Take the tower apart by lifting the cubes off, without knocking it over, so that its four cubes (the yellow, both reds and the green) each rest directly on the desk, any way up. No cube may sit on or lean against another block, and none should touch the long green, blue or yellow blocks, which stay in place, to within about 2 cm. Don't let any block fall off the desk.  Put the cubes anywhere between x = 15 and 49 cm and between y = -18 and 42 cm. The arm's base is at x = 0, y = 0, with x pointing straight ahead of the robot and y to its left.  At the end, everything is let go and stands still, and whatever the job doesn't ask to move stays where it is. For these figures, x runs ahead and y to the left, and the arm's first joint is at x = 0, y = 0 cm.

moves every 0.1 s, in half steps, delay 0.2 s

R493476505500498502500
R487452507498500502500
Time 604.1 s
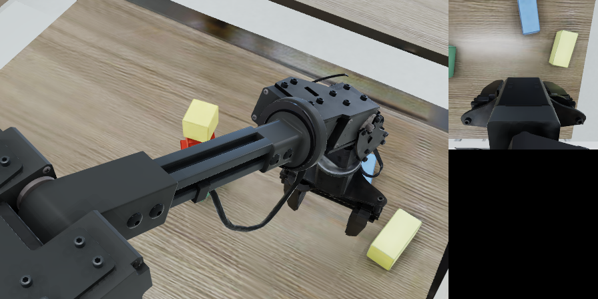C553 R524624323505600505412502548051

R463432527498498502500
R440422540498494500500
R436434544500492498500
R442452539500494498500
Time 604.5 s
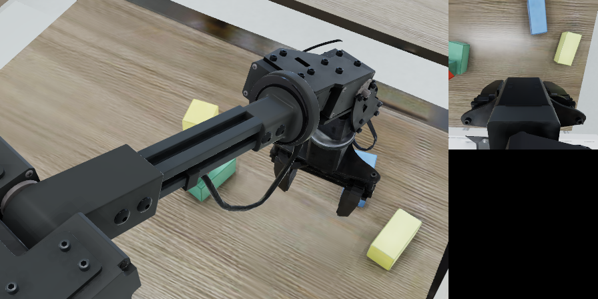C553 R518614328501600503411500545051

R446460535498496500500
R468474519
R466486521498498500500
R460490524
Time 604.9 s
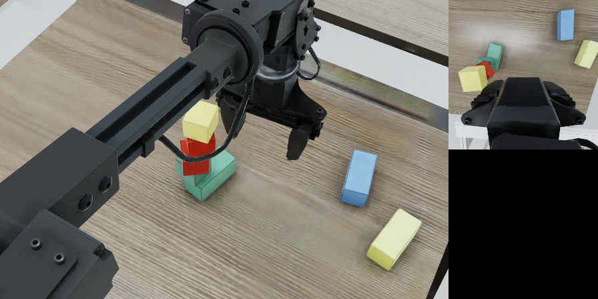C553 R507607336500600503408499540051

R455490530498496500500
R463492525
R481494510
R483500508496500500500
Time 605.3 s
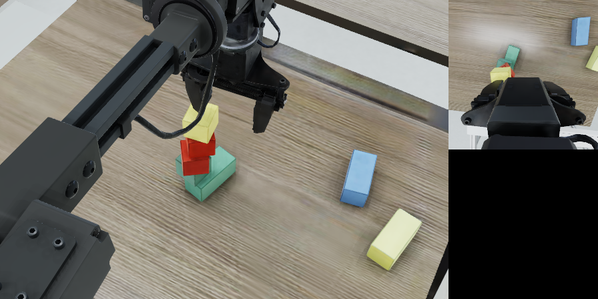C553 R499604341500600504408498538051

R485502509
R485504511498500500500
R487504507
R489502507
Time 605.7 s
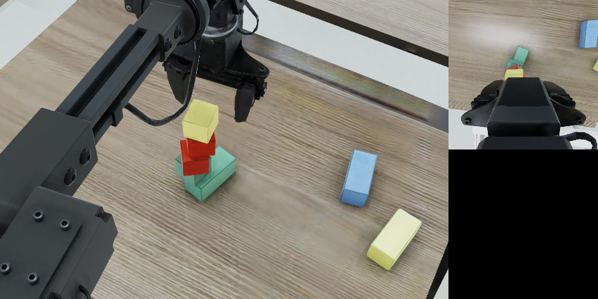C553 R496605343499600503407498536051

R489502507498500500500
R491502507
R491502507
R494500503
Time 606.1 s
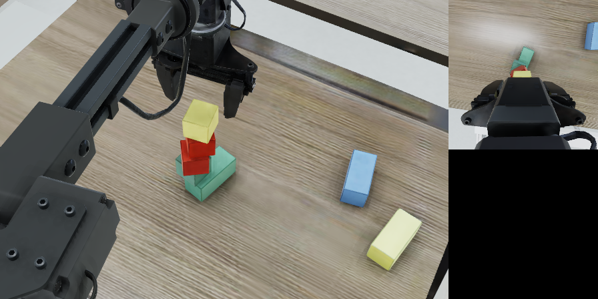C553 R493605345499600503406498535051

hold
hold
hold
hold
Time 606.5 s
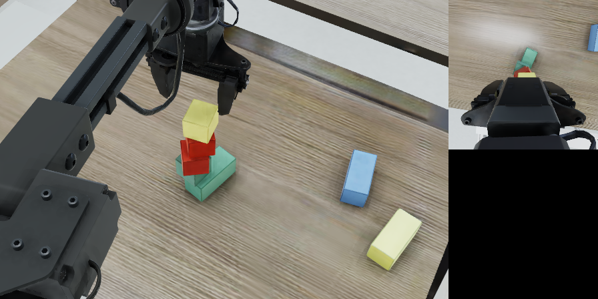C553 R492605345499600502406498535051

hold
hold
R500510498
R502520496
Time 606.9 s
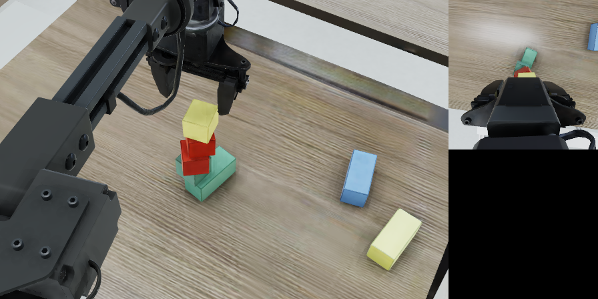C553 R492605345499600502407498536051

R500522496
R500518496
R502518496
R500518498
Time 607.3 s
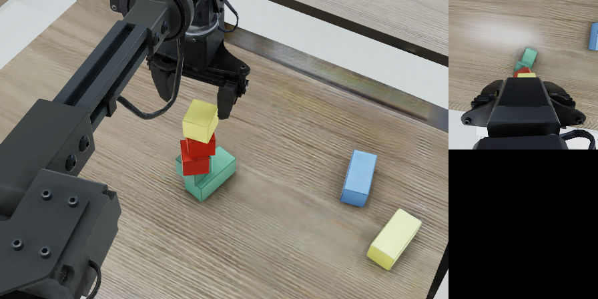C553 R492607345499600502407498536051

R500520498
R500522498
R500516498
R500510498
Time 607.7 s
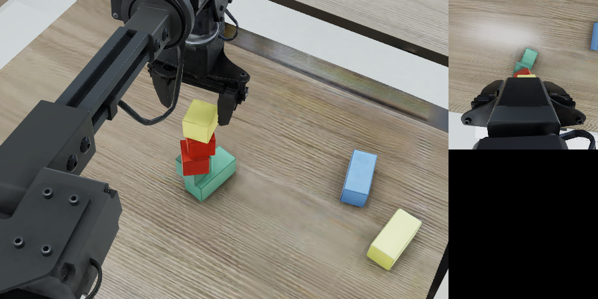C553 R492610345499600503407498537051

R500506498
R500506498
R500506498
R500506498
R500504498
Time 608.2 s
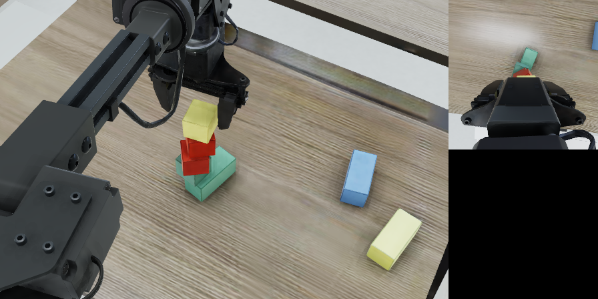C553 R492611345499600502407498537051

hold
hold
hold
R504504498
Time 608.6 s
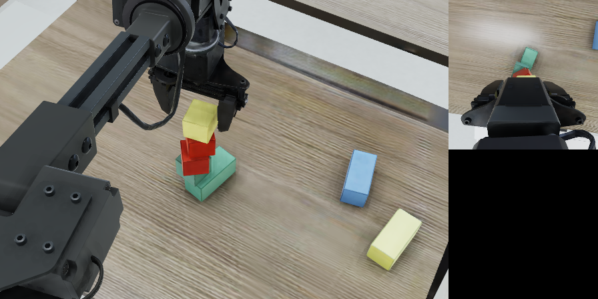C553 R492611345499600502407498537051

R506508497
R506510497
R504512496
R504510498
R504508498
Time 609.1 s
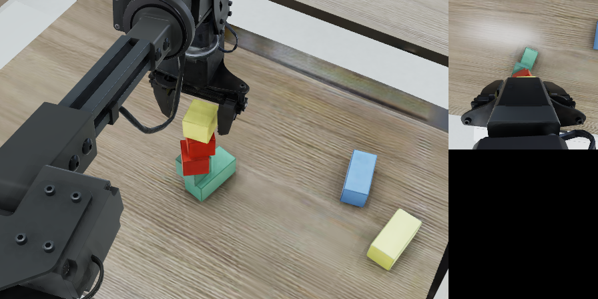C553 R492613345499600502407498537051

R504506498500500500492
R502504498500500500492
R502502498500500500460
R504500498500500500460
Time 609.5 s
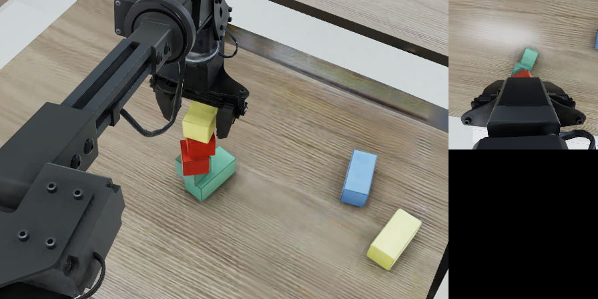C553 R492614345499600502407498537044

R504500498500500500469
R502500498500500500473
R502500500500500500473
R502500500500500500473
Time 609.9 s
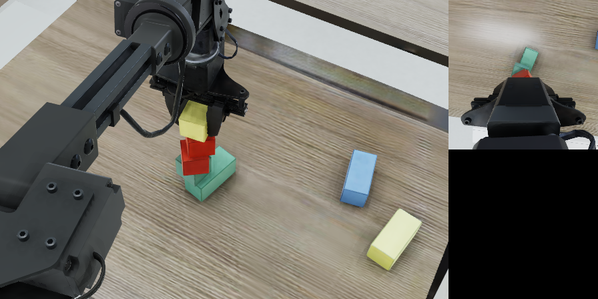C553 R492614345499600502407498537027

R502486498
R502472500
R502460502
R502452502
R502468502
R504482502
R502492500
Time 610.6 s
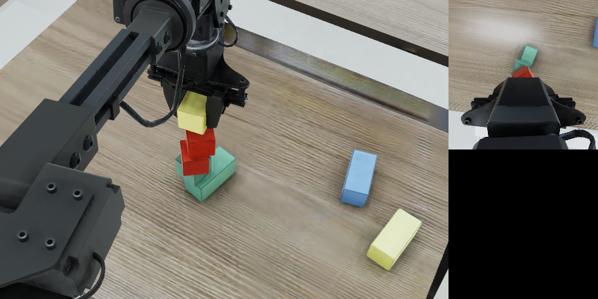C553 R492609345498600500407498536027

R502492500
R502492500
R502492500
R502494498
R502496500
R502496500
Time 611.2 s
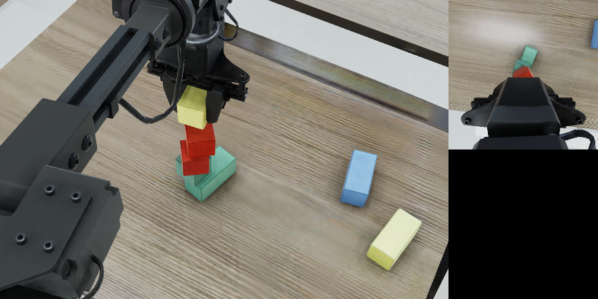C553 R492609345498600501407498536027

hold
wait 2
R485502513
R469506525
R454518540
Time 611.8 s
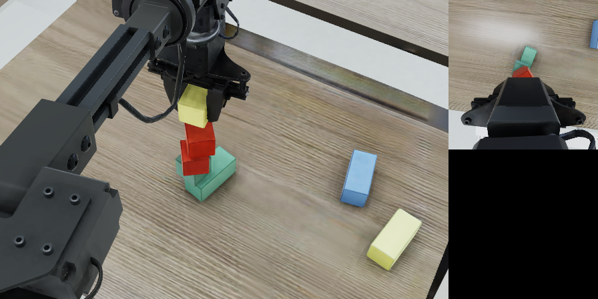C553 R493608345499600501407498537027

R441526551
R448530543
R456544536
R459558532
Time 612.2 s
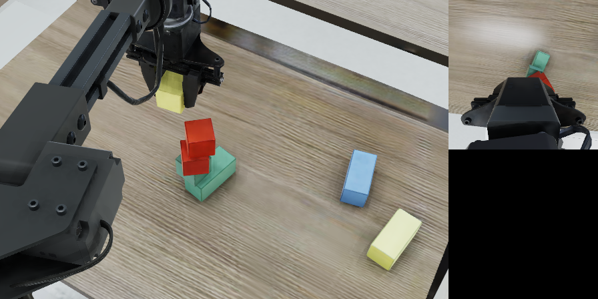C553 R484610352499600501407498537027

R459560526
R466566519
R470574515
R473570509
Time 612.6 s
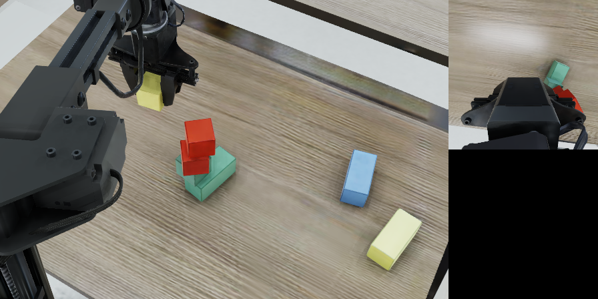C553 R479619358499600504407498537027

R476566504
R482562504
R484558500
R486538499
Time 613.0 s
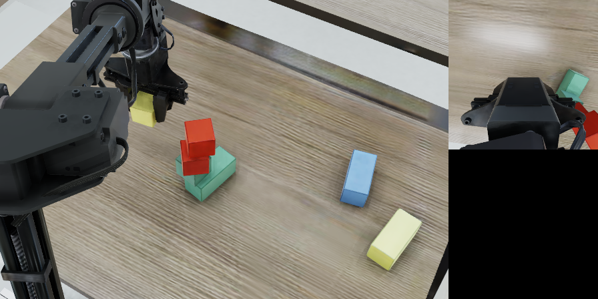C553 R477631361499600504407498537027

R486532497
R486534497
R486534495
R486530497
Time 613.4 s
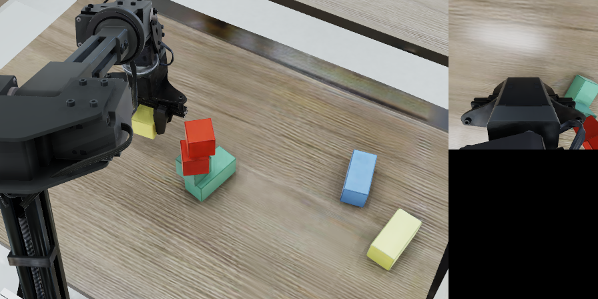C553 R476636361499600503407498537027

R488524497
R488522495
R488524495
R488526495
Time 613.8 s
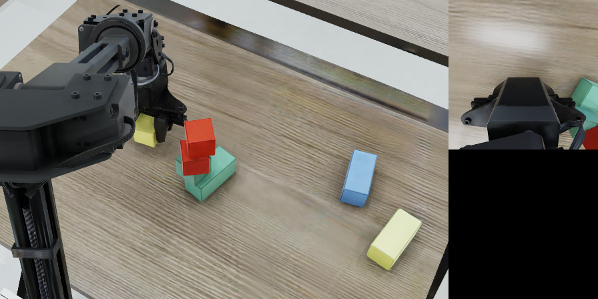C553 R476640361499600503407498537027

R486520495
R488514497498500502524
R488512497498500502524
R488510497498500502520
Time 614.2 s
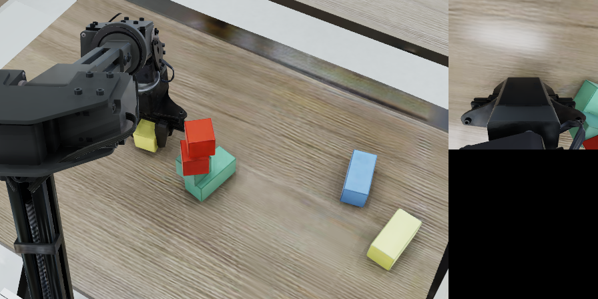C553 R476642361500600502407499537029

R488508497
R488508497
R488508497
R492506497
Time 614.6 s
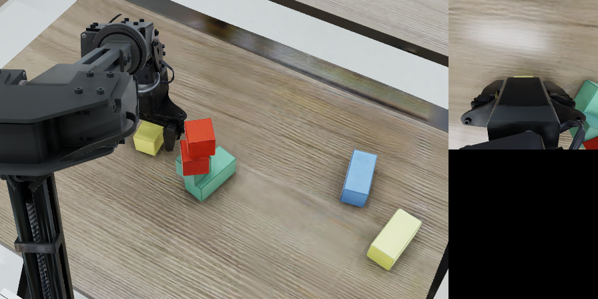C553 R476642361499600502407499537050

R494504497
R496504498
R498502500
hold
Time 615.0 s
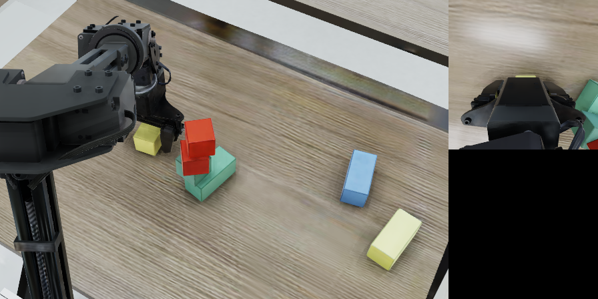C553 R475643361499600502407499537050

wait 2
R502478502500494500500
R502456502500490500500
R506428501502482500500
R512404503504474500500
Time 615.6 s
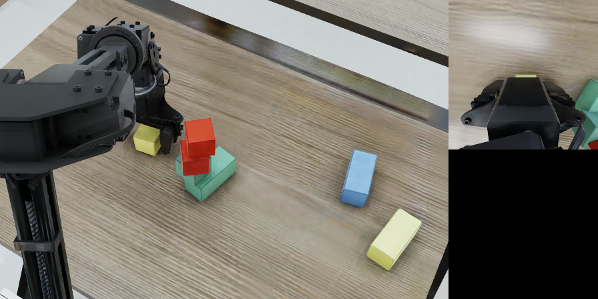C553 R475643359499600498407500536050

R518394498506472499500
R521396492506472499500
R536406479504474500500
R549412471504476500500
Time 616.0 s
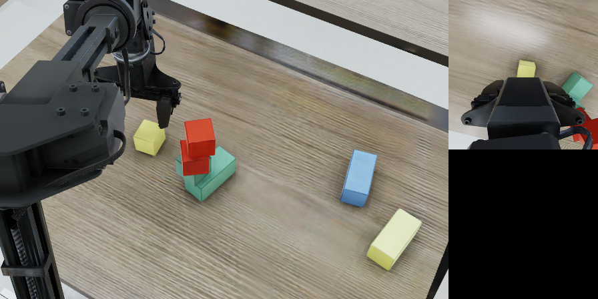C553 R475625358498600498401499515050

R554444463504480498500
R550474465506486499500
R541490466504490498500
R535496469500492500500
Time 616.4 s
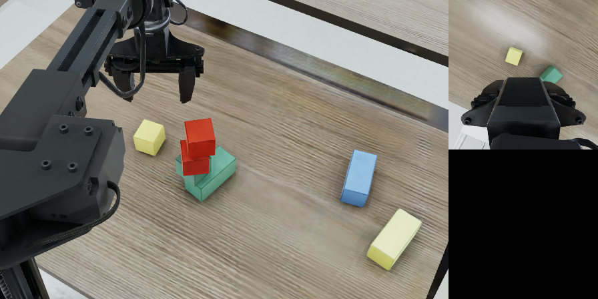C553 R483614352498600500400498498050

R526494480502494500500
R524496484502494498500
R521496486502492498500
R519496488502492500500
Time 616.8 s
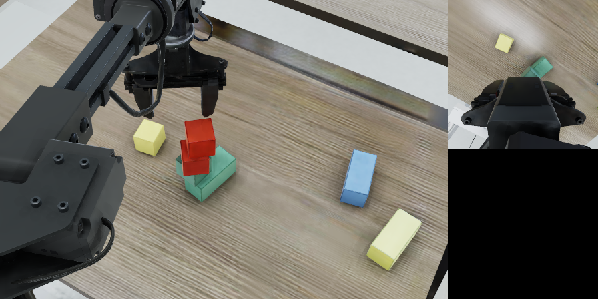C553 R487614348498600499400498492050

R521496488502494500500
R519498486502494498500
R519498488502494498500
R517496490
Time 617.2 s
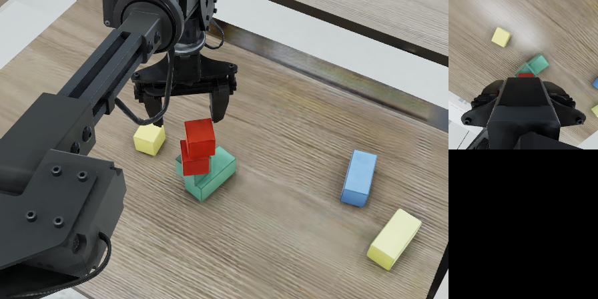C553 R490614346498600499401498486050

R513496493
R508496497
R506496499
R508496499
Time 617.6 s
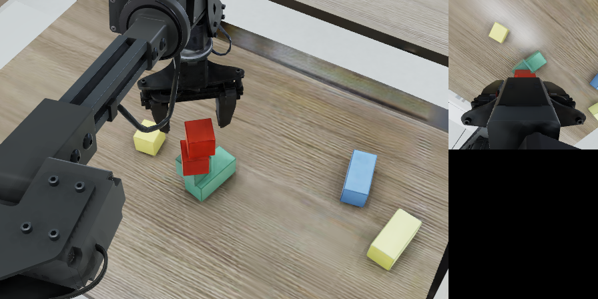C553 R491614345498600499401498485050

R508496499
R504498498
hold
hold
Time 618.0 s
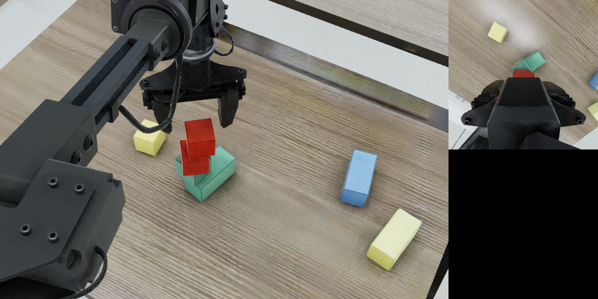C553 R492614345499600500401499485050

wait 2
R502514500500498500500
R504526498
R502534496
R502536496
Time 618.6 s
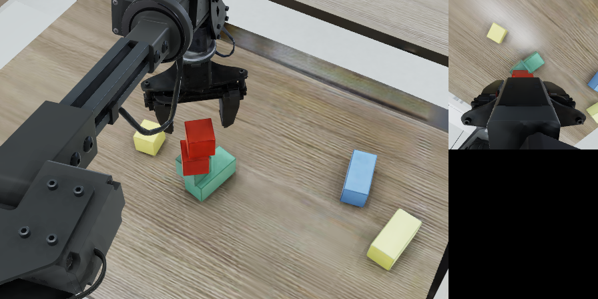C553 R492615345499600502401499484050

R498530498
R498524498
R498516500498500500492
R498512500498500502492
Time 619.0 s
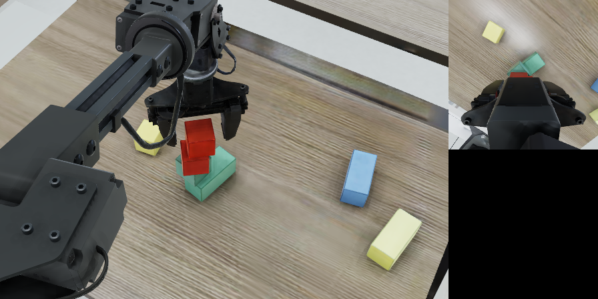C553 R492620344500600503401500484050

R500508500498500502460
R500506498498498500460
R500504500498500500470
R498504500498500500472
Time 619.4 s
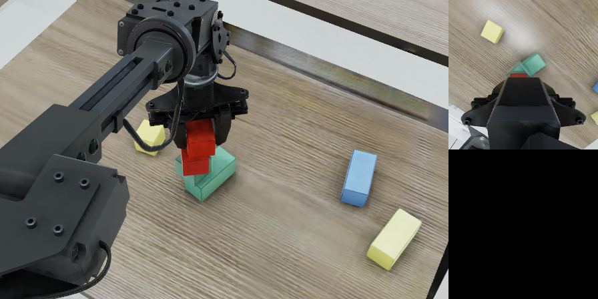C553 R492621344500600502401500484028

R498504500498500502472
R498504500498500502472
R500488502
R500476500
R500464500
R502452504
R502466504
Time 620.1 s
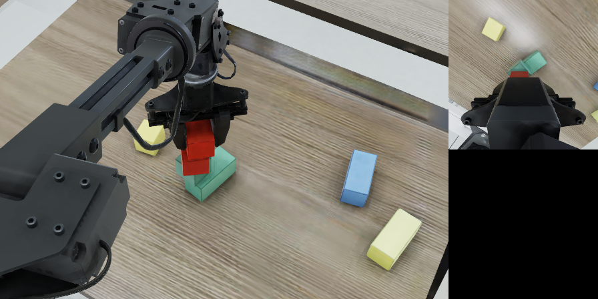C553 R492619344499600499401498483028

R502482504
R500490502
R502490502
R500490502
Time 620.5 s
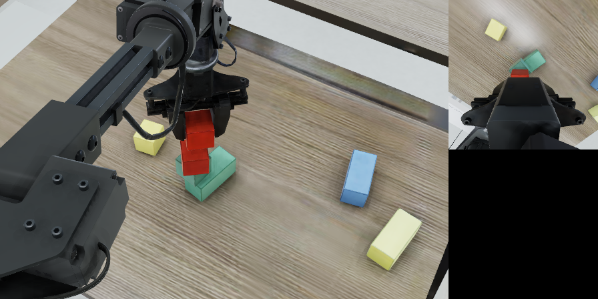C553 R492617344498600499401498483028

R500490502
R502492502
R500496502
hold
hold
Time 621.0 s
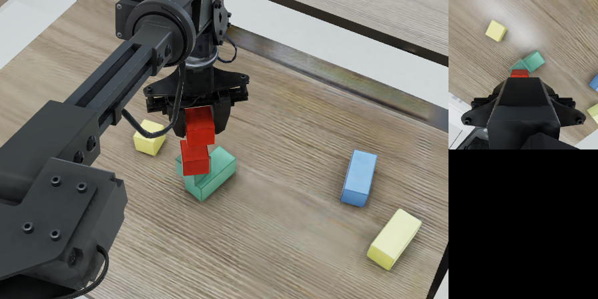C553 R492616344499600500401499483028

hold
R478504502
R455508504
R437520506
R423532507
R427534505
R433544504
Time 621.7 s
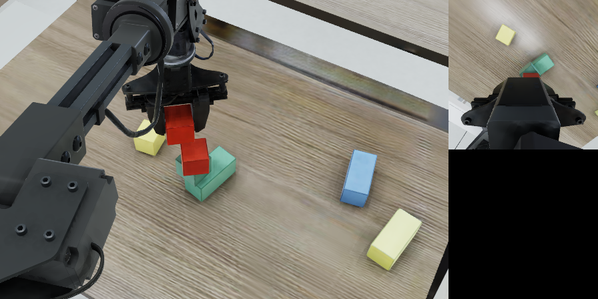C553 R483617345499600501401499484028

R438556502
R442556500
R454562498
R466564499
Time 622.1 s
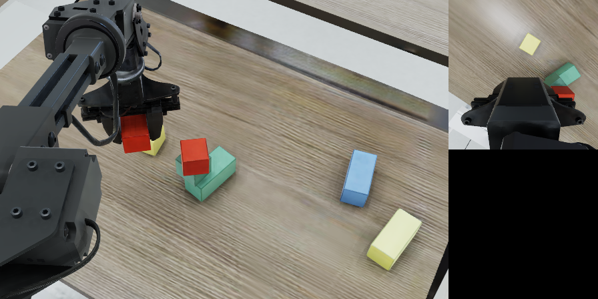C553 R472624347498600503401499484028

R472560495
R480540494
R484534494
R488536495
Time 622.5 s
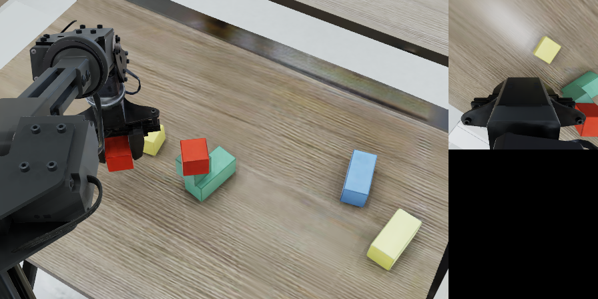C553 R468633347499600502401499483028

R488536495
R490530495
R490524495
R491524493
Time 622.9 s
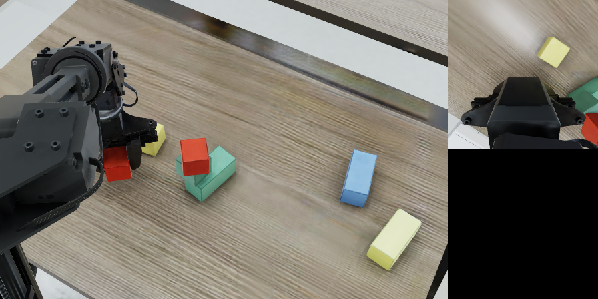C553 R467638348499600502401499483028

R491524493
R493526493
R493520493
R493516493498498500523
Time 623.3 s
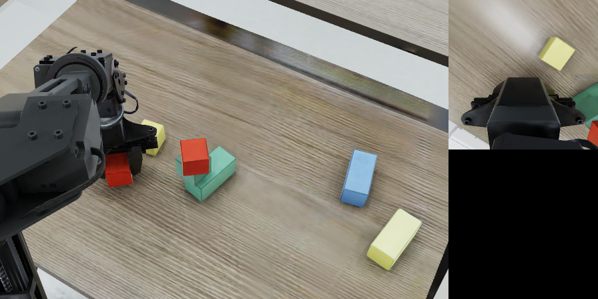C553 R467641348499600502401499483028

R492512495498498500523
R492510495498498500520
R492508495
R492508495
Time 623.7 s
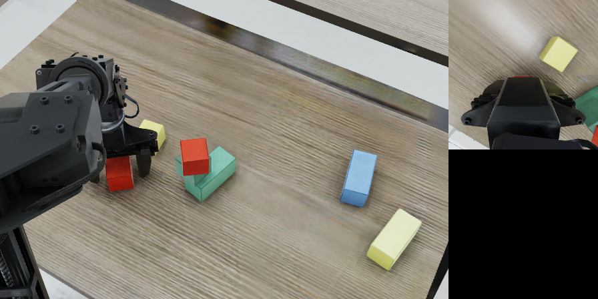C553 R467642347499600502401499483049

R493508493
R494506495
R496504496
hold
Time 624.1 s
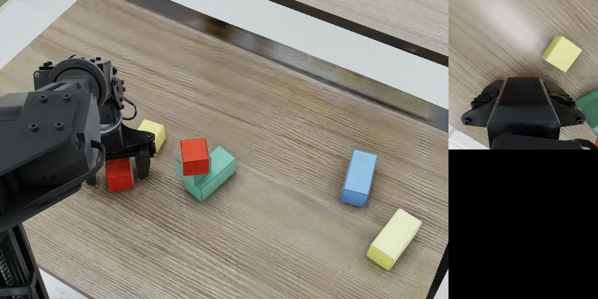C553 R467643347499600501402499482050

hold
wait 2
R504478502
R508454505
R518424504502502500500
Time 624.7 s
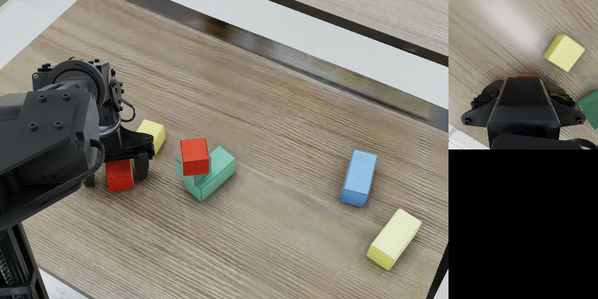C553 R466643346499600501402499482050

R527400507506504501500
R546398502506506499500
R564406498504506498500
R573432495504504500500
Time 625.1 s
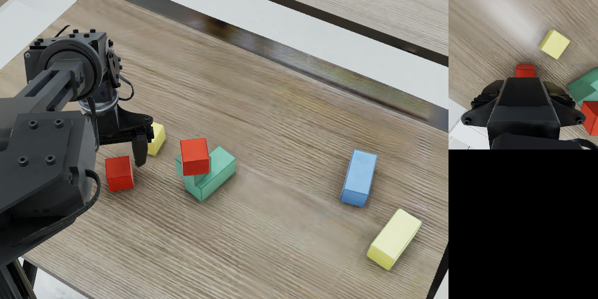C553 R469629345498600498401498484050

R569460495504504498500
R559476494
R549478497
R532482497
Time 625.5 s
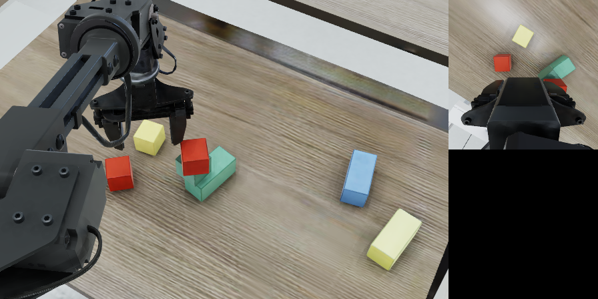C553 R480621344498600499401498486050

R528492497
R526500497502502498500
R526502497
R522504496
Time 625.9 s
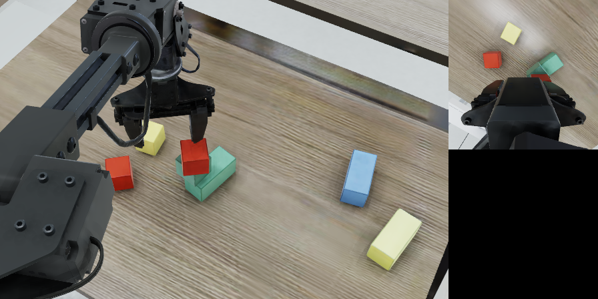C553 R485620344498600499401498487050

R522502498
R522506496
R522504496
R519502494502502500500
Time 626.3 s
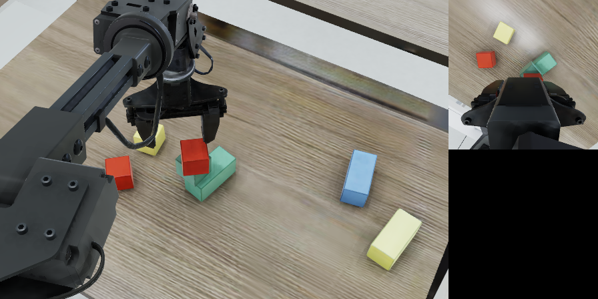C553 R488620344499600501401499487050

R515500495
R510500497
R508498499
R508498499
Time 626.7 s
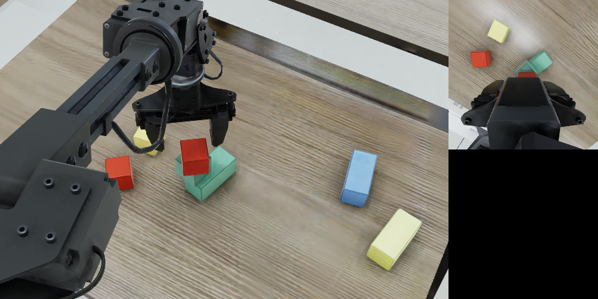C553 R489620343499600502401499487050

R508498499
R508498497
R506498499
hold
hold
